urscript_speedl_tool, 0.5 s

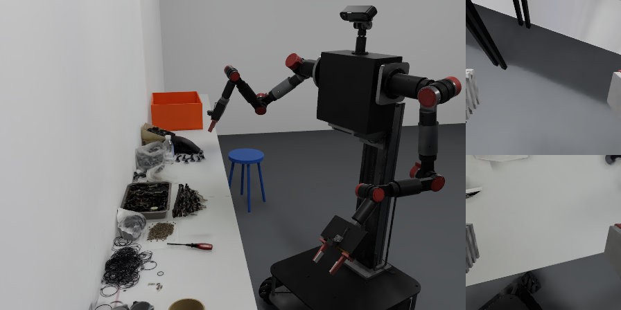R -109 595 2045, -40 91 6, 14 -1 99, 70. L 299 791 1129, -63 67 -40, -52 2 85, 70. Base. Camera 872, 0 34 94, 100 0 0

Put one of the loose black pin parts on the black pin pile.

speedl(in_tool([0.000, 0.000, 0.000, 0.00, 0.00, 0.00]), a=5) # right
rq_move(0) # right
speedl(in_tool([0.000, 0.000, 0.000, 0.00, 0.00, 0.00]), a=5) # left
rq_move(0) # left
set_base([0.049, 0.006, 0.073])
